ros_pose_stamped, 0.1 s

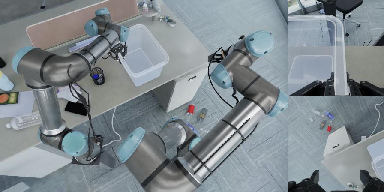R 372 -373 433, 48 -3 -88, 1 100 -3, 88. L 549 144 176, -41 -31 -86, -53 84 -5, 23. Camera -167 -43 1093, 45 3 -89, 6 -100 0
right_pose: {position: {x: 0.3719, y: -0.3727, z: 0.4329}, orientation: {x: 0.001, y: 0.969, z: -0.015, w: 0.247}}
right_gripper: {position: 0.0876}
left_pose: {position: {x: 0.5489, y: 0.1443, z: 0.1761}, orientation: {x: 0.261, y: -0.928, z: 0.097, w: 0.246}}
left_gripper: {position: 0.0233}

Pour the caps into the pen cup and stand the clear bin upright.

left_pose: {position: {x: 0.5487, y: 0.1443, z: 0.1758}, orientation: {x: 0.262, y: -0.928, z: 0.097, w: 0.246}}
left_gripper: {position: 0.0063}
